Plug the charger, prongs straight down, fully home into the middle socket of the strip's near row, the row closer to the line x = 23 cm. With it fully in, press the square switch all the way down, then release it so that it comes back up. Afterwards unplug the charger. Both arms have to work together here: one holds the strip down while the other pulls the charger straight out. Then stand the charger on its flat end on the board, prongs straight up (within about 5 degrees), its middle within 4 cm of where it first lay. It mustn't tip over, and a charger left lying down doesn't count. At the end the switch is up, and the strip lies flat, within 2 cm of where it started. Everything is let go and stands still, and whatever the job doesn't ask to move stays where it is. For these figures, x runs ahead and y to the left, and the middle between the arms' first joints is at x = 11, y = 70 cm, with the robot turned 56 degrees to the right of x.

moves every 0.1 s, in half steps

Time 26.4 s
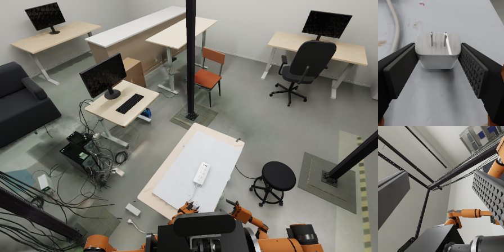C547 R548801355413460529451571450070e599778284 L508855374547570554576500435048e418780272

L500500500500498500526
L498502498500500500524
L500500500500500500508
L489480485
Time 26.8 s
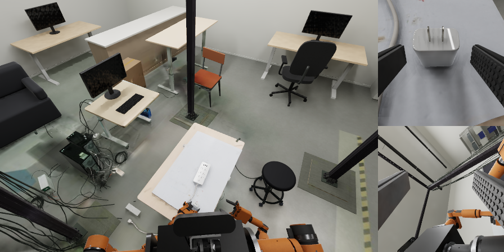C547 R548801355413460529451571450070e599778284 L507854373546570554576499435071e417780271

L476460473
L464442460
L463426454
L470442462
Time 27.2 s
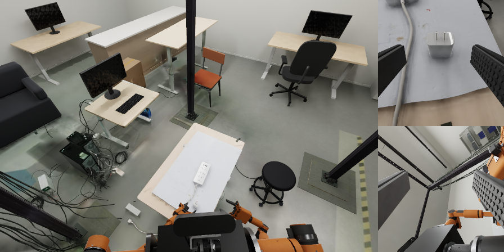C547 R548801355413460529451571450070e599778284 L500841366546570554577500436071e409780264

L479460475
L491480489e503500478
L498496498e511500485
hold
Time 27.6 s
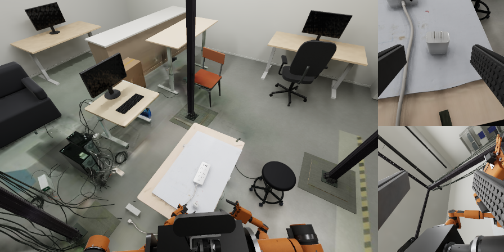C547 R548801355413460529451571450070e599778284 L498838362546570554576500435071e407780260

hold
hold
hold
hold
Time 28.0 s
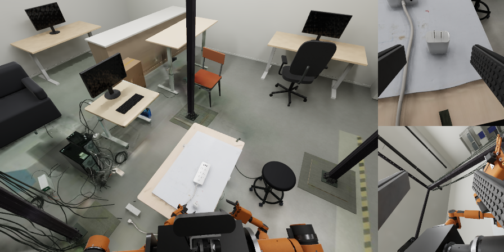C547 R548801355413460529451571450070e599778284 L498838362546570554576500435071e407780260

hold
hold
hold
hold
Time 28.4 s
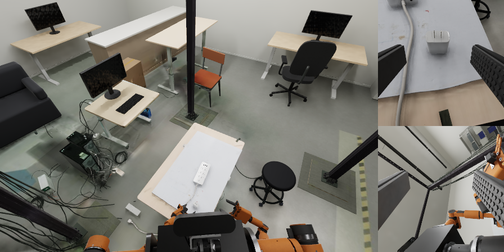C547 R548801355413460529451571450070e599778284 L498838362546571554576500435071e407780260

hold
hold
hold
hold
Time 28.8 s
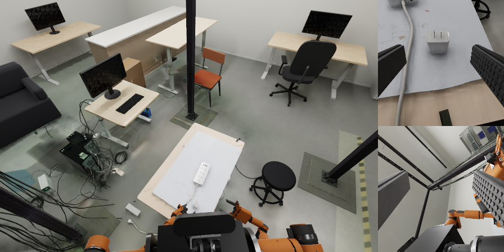C547 R548801355413460529451571450070e599778284 L498838362546571554576500435071e407780260

done
